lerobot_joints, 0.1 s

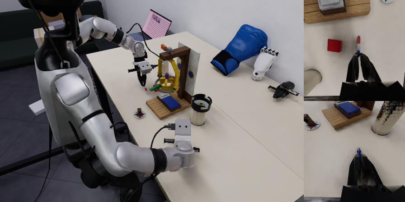R joints -23 -58 31 28 37 -10 52, 294 -198 10, 44 70 -56, 85 -53 1, 6. L joints -95 52 -121 28 -54 -3 -53, 316 147 39, -4 -34 -94, -100 9 2, 6. Camera -11 -546 585, 36 67 -65, 88 -48 -1
{"right_j1.pos": -22.6, "right_j2.pos": -58.1, "right_j3.pos": 30.9, "right_j4.pos": 27.7, "right_j5.pos": 37.5, "right_j6.pos": -9.5, "right_j7.pos": 52.3, "right_grip.pos": 7, "left_j1.pos": -94.9, "left_j2.pos": 51.7, "left_j3.pos": -121.0, "left_j4.pos": 28.2, "left_j5.pos": -53.9, "left_j6.pos": -3.0, "left_j7.pos": -53.0, "left_grip.pos": 8}

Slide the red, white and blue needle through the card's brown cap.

{"right_j1.pos": -22.7, "right_j2.pos": -58.5, "right_j3.pos": 31.0, "right_j4.pos": 27.5, "right_j5.pos": 37.6, "right_j6.pos": -9.0, "right_j7.pos": 52.8, "right_grip.pos": 0, "left_j1.pos": -94.9, "left_j2.pos": 51.7, "left_j3.pos": -121.0, "left_j4.pos": 28.2, "left_j5.pos": -53.9, "left_j6.pos": -3.0, "left_j7.pos": -53.0, "left_grip.pos": 0}
